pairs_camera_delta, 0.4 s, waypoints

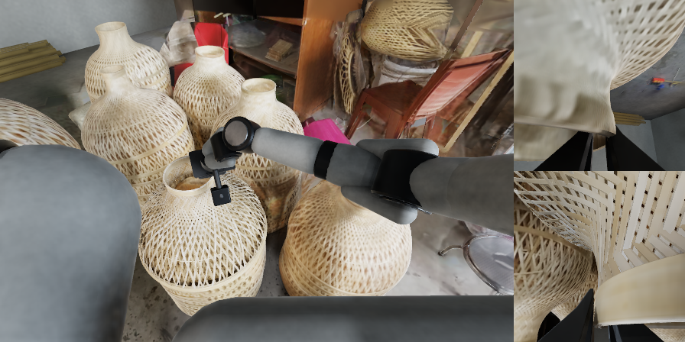R -123 -9 701, -17 19 97, -95 22 -21, 11. L -643 -98 370, -53 42 74, -38 66 -65, 10. Base. Camera 1127, 0 -70 -71

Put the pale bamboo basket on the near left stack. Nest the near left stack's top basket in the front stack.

R: position x=-1 y=+0 z=+0 rotation rx=+0.0 ry=-0.4 rz=+0.0 grip=+36 | L: position x=+0 y=+0 z=+0 grip=-10 | base forward=+0 left=+0 turn_left=+0.0
